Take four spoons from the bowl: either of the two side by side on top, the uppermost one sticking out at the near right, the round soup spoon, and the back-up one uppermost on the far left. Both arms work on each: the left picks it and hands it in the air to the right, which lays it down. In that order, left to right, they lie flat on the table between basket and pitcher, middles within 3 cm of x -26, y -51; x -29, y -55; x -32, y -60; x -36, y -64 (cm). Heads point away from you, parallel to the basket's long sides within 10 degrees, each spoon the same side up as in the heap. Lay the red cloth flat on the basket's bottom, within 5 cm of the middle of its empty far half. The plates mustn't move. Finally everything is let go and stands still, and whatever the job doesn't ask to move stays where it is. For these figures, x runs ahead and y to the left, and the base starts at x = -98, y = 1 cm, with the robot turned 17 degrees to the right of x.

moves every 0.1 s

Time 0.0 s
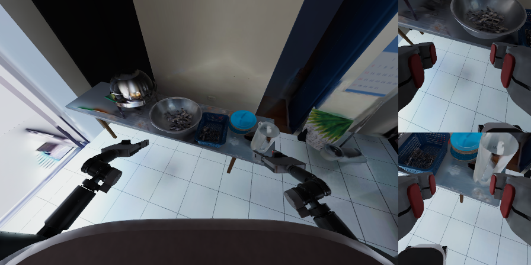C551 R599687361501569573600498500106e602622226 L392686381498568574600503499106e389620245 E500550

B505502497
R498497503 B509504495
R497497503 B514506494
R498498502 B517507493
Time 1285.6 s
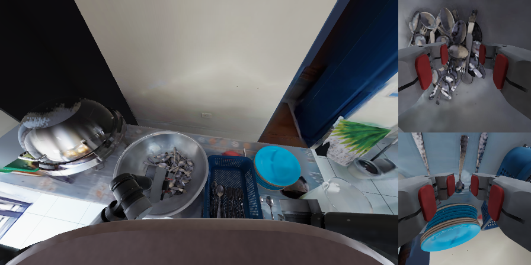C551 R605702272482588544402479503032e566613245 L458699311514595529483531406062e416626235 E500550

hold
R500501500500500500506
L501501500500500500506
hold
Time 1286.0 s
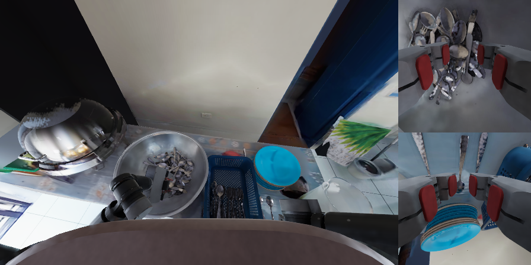C551 R605702272482588544402479503029e566613245 L458699311514595529483531407059e416626235 E500550

R500500500500500500505
hold
hold
R500501500500500500505
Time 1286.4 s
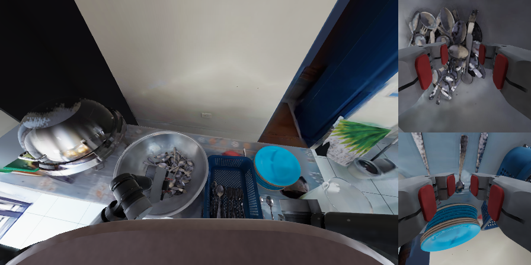C551 R605702272482588544402479503035e566613245 L458699311514595529483531407064e416626235 E500550

hold
hold
L500500500500500500506
R500500500500500500506
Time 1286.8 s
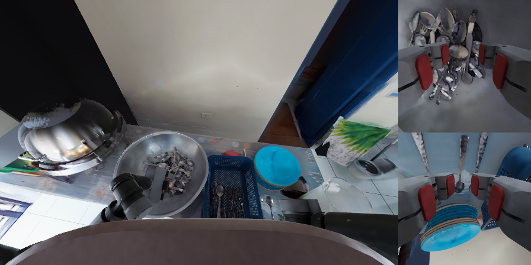C551 R605702272482588544402479503037e566613245 L458699311514595529483531407063e416626235 E500550

hold
L500500500500500500506
R500501500500500500506
hold
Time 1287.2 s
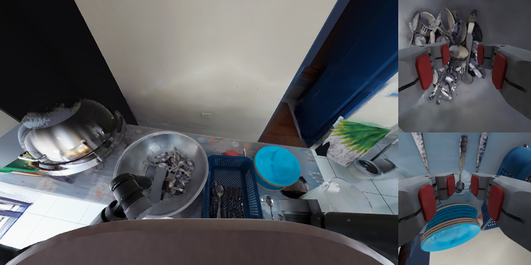C551 R605702272482588544402479503032e566613245 L458698311514595529483531407062e416626235 E500550

L500501500500500500506
hold
hold
L500500500500500500506
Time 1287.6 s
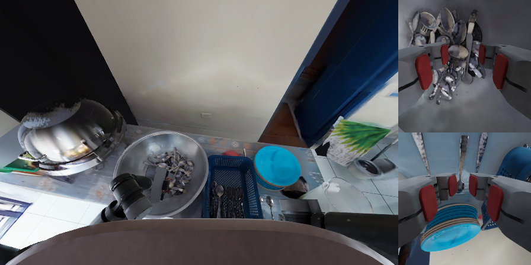C551 R605702272482588544402479503032e566613245 L458698311514595529483531407062e416626235 E500550

hold
hold
hold
hold
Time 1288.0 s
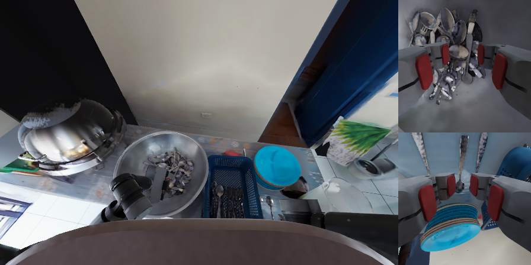C551 R605702272482588544402479503035e566613245 L458698311514595529483531407062e416626235 E500550

R500500499500500500505
hold
hold
hold
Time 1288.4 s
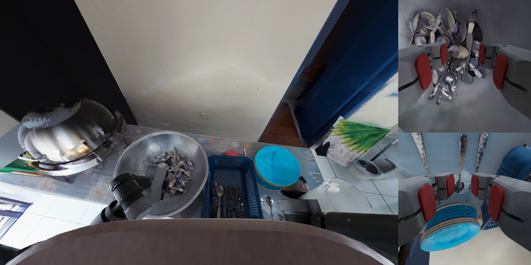C551 R605702272482588544402479503037e566613245 L458698311514595529483531407065e416626235 E500550

hold
hold
R500501500500500500505 L502503501494501500484
L504506501490501500477
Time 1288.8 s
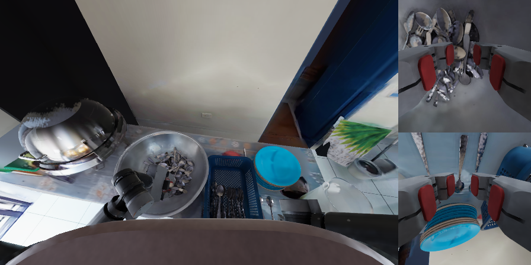C551 R605702272482588544402479503033e566613245 L459700311514596524482526405037e418625239 E500550

L503502504494500499500
L503502503494500500512
L503504502492500500500e497493530
L503503504494500499500e492494528
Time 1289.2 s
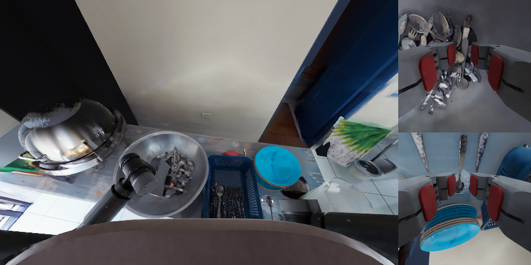C551 R605702272482588544402479503032e566613245 L461701311515598514482516403035e419623248 E500550

L501502504494501500507
L502503502493501500500
L503502504494500500500
L502503502495500500509e493492521
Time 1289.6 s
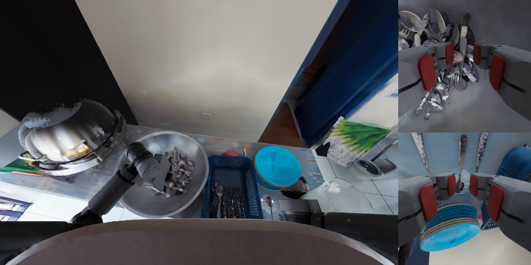C551 R605702272482588544402479503034e566613245 L461703311514599503482506402041e419618258 E500550

L502502502496500500500e490493519
L500502503496500501500
L501502502496500500508
R500500500500501500505 L502502501497500499500
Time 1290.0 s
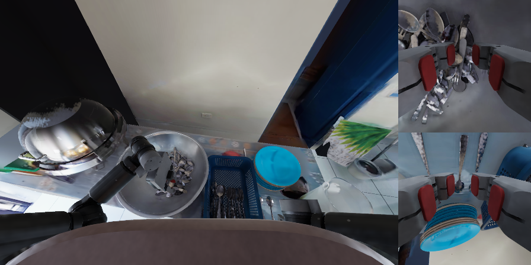C551 R605702272482588544402479503036e566613245 L461704312514599497482500402038e418615265 E500550

L502502501497501500500
L501502501496501500507e493490517
L501501502496500500500e492490518
R500500500500500500505 L499502502497500501500
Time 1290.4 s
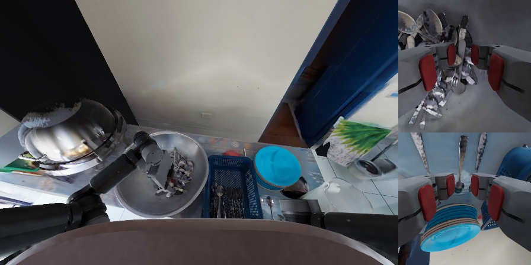C551 R605702271482588544402479503035e566613245 L462704312514599492481494402039e416611270 E500550

L501501502497500500507
L501502501496500500500
R500501500500500500506 L502502502496500500500
L502501502497500500509e497488514
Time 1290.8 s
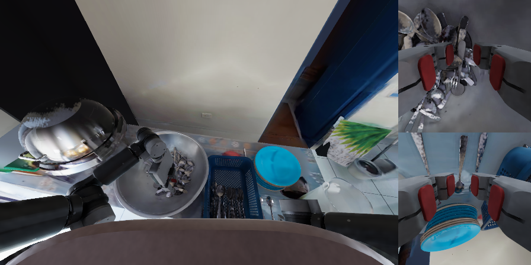C551 R605702271483588544402479503034e566613245 L463705312514598486481489402043e417607275 E500550

L501501501498500500500e495490512
L499501501
L500501501500500500507
hold
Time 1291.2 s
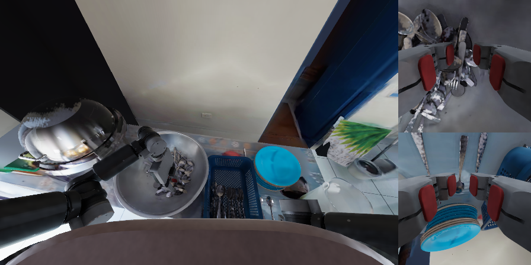C551 R605702271483588544402479503032e566613245 L463705313514598485481488403043e416605278 E500550

hold
L500500500500500500506
hold
hold
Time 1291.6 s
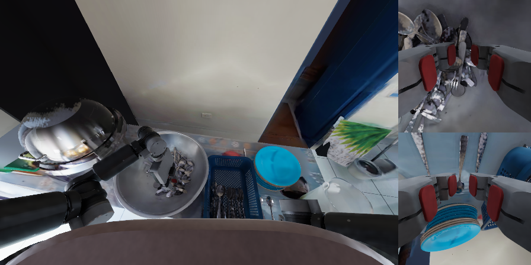C551 R605702271483588544402479503033e566613245 L463705313514598485481488403038e416605278 E500550

R500500500500500500507 L500501500500500500506
hold
hold
L500500500500500500505
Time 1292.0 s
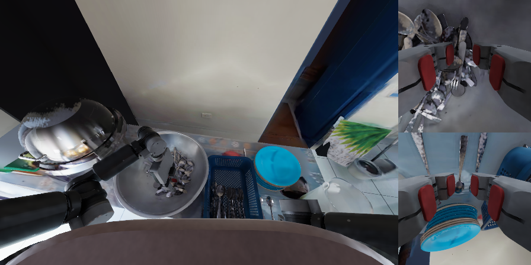C551 R605702271483588544402479503035e566613245 L463705313514598485481488403042e416605278 E500550

hold
hold
hold
R500501500500500500507 L500501500500500500505
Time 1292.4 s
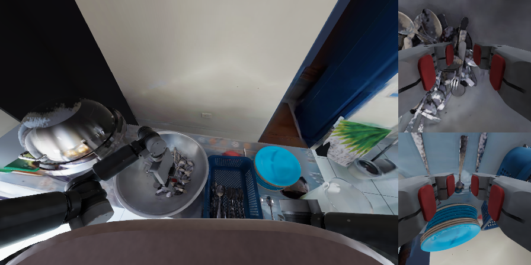C551 R605702271483588544402479503035e566613245 L463705313514598485481488403040e416605278 E500550

hold
hold
R500500500500500500507 L500500500500500500508
hold
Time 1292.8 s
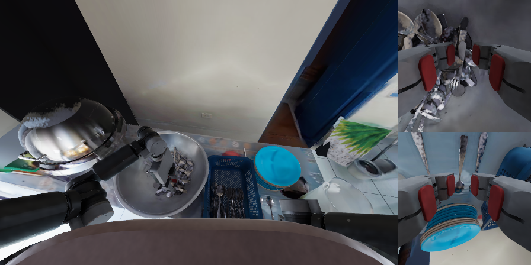C551 R605702271483588544402479503036e566613245 L463705313514598485481488403040e416605278 E500550

hold
L500501500500500500507
hold
hold
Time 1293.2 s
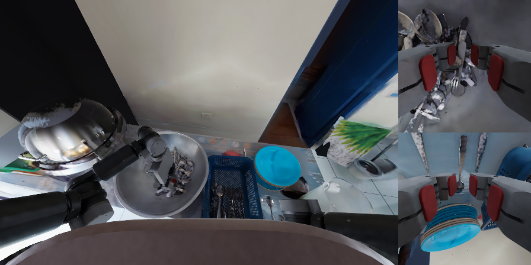C551 R605702271483588544402479503033e566613245 L462705313514598485481488403039e416605278 E500550

L500500500500500500509
hold
hold
L501500500500500500509
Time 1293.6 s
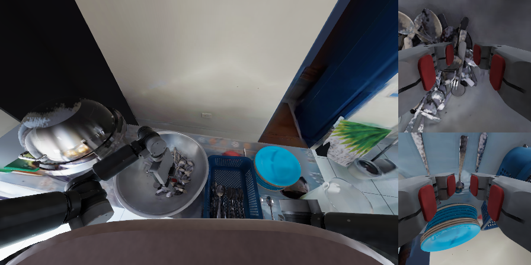C551 R605702271483588544402479503034e566613245 L462705313514598485481488403043e416605278 E500550

hold
hold
L500501500500500500507
R500501500500500500505
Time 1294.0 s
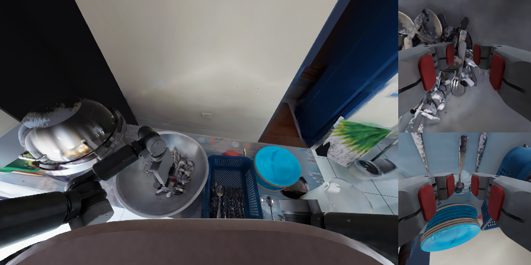C551 R605702271483588544402479503036e566613245 L462705313514598485481488403039e416605278 E500550

hold
L500500500500500500506
R500500499500500500505 L500500500500500500505
hold
